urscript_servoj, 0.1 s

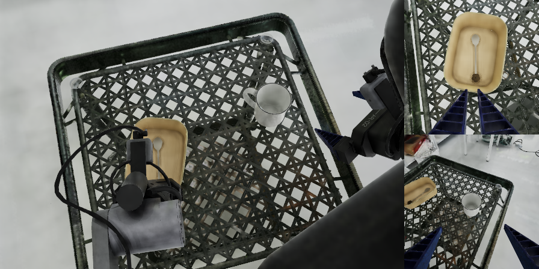R joints 48 -21 13 -143 -6 31 -89, 240 -226 220, 80 11 -60, 16 -99 3, 103. L joints -5 17 -22 -103 15 62 93, 355 114 87, 45 -26 -85, -49 -87 1, 18. Camera 80 183 958, 33 -23 -92, -57 -82 0
servoj([0.8405, -0.3713, 0.2311, -2.4934, -0.1087, 0.5490, -1.5480]) # right
rq_move(0) # right
servoj([-0.0834, 0.3015, -0.3811, -1.7973, 0.2583, 1.0788, 1.6202]) # left
rq_move(210) # left

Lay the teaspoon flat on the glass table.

servoj([-0.1095, 0.3096, -0.4190, -1.7620, 0.2682, 1.0822, 1.6074]) # left
rq_move(211) # left
